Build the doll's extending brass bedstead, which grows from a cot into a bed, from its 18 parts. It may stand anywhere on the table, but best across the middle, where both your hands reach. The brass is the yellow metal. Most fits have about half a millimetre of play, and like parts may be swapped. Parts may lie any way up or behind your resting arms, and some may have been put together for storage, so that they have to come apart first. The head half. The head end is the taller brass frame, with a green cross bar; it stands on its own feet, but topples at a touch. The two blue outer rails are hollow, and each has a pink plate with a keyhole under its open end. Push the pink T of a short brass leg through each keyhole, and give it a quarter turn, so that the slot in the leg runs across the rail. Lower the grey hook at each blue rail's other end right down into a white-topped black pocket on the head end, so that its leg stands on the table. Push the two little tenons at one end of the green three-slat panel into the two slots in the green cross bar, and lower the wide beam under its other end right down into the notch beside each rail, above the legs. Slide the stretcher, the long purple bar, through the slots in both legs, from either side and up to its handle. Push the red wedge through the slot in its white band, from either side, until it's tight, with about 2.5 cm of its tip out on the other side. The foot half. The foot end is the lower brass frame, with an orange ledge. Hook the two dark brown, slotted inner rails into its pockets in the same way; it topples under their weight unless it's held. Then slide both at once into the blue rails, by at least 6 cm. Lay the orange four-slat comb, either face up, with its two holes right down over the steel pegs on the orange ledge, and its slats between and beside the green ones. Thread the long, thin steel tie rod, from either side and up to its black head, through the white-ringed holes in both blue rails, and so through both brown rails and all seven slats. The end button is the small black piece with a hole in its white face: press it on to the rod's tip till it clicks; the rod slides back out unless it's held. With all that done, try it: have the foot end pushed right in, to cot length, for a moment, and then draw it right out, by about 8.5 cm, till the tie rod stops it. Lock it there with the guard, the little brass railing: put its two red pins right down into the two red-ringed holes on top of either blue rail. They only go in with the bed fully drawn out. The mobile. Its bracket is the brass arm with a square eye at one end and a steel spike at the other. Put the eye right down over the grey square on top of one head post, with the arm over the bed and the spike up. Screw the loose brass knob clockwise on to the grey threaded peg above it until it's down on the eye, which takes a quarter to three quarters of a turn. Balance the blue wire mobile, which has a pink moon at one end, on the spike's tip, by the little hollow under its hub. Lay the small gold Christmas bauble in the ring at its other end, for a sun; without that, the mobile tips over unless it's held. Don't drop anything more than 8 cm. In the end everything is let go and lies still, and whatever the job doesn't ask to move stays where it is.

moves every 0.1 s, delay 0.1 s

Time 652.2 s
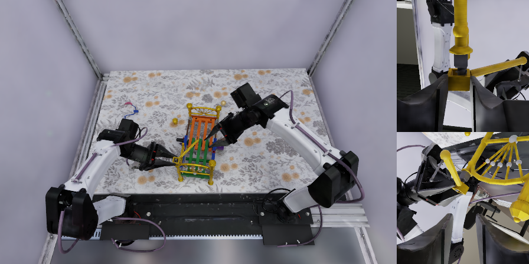C560 R500676342434575499556548433026 L471689330585552491511498599023

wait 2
L500502500
L500503501499499501490
L499505502
L499505502
L499506502
L500504501
L501497501
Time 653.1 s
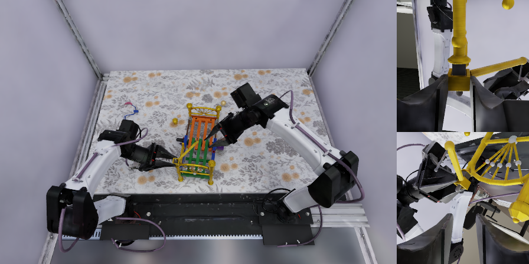C560 R500676342434575499556548433026 L471693331583555491511499599023

L502495501
L502494500
L502494500
L502494501
L502494501
L502494500
L502494500
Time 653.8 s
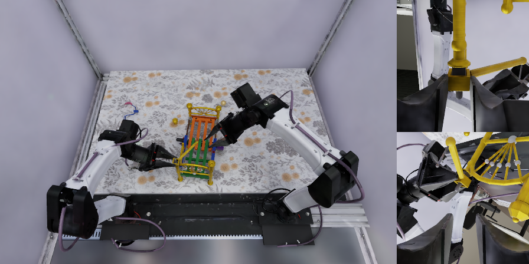C560 R500676342434575499556548433026 L470693331583555491511500599023

L501494500
L501495501
L501495501
L501496500
